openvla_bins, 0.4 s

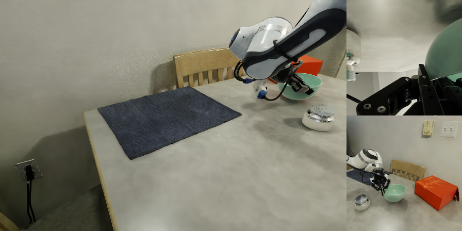R 492 -92 713, 86 47 22, 16 -64 75, 7. Camera 356, -1 -86 -51

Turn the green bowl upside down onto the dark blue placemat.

128 104 114 124 112 159 0
